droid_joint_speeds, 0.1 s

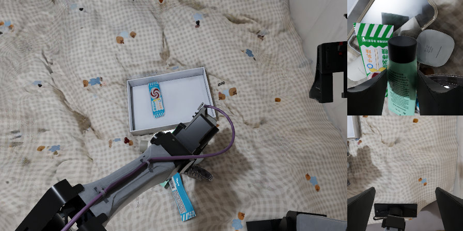R joints -11 85 112 -88 -5 -10, 273 -303 340, 49 -1 -87, 1 -100 1, 87. L joints -51 100 61 -32 -11 -8, 235 12 57, 35 -13 -93, -64 -76 -14, 39. Camera 67 27 810, 36 -2 -93, -9 -100 -2

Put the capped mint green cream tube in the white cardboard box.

[0.00, 0.00, 0.00, 0.00, 0.00, 0.00, 0.00, 0.01, -0.09, 0.10, -0.10, 0.00, 0.01, 1.00]
